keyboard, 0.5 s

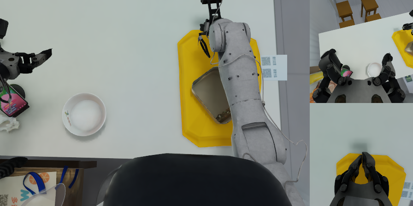R 192 978 471, -6 81 58, 99 0 11, 0. L -318 693 280, 23 58 78, 96 0 -28, 120. Camera 1040, 0 98 19, 100 0 0

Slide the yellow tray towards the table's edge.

R> f10 w2
